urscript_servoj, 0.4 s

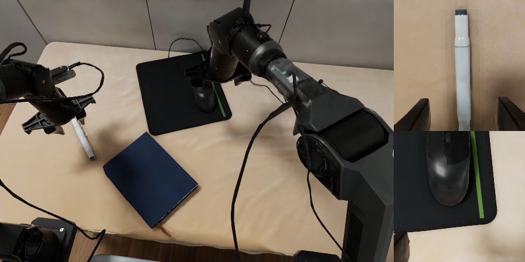R joints 36 124 -111 -8 68 23, 416 -38 150, 25 6 -97, 25 -97 1, 87. L joints 0 94 -49 7 44 -43, 287 326 85, 10 8 -99, 63 -78 0, 48. Camera -10 -34 691, 46 5 -88, 12 -99 0
servoj([0.6325, 2.1617, -1.9380, -0.1391, 1.1910, 0.3964]) # right
rq_move(32) # right
servoj([-0.0060, 1.6394, -0.8497, 0.1148, 0.7623, -0.7527]) # left
rq_move(130) # left

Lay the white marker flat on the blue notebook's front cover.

rq_move(28) # right
servoj([-0.0135, 1.7895, -0.7440, 0.1591, 0.5171, -0.8091]) # left
